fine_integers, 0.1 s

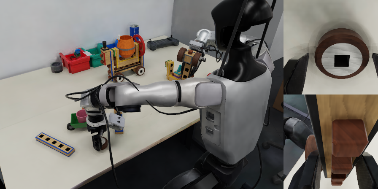R 221 -37 176, -31 78 -54, 89 44 13, 31. L 239 344 21, -1 -1 -100, -81 58 1, 65. Camera -325 574 625, 67 -49 -57, -59 -81 0
22068,-3722,17628,-11176,-19484,-7656,3096,23941,34375,2069,14329,-27767,3,6467

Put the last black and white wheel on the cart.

22068,-3722,17627,-11193,-19475,-7657,0,23991,34606,922,14501,-27778,-82,6544
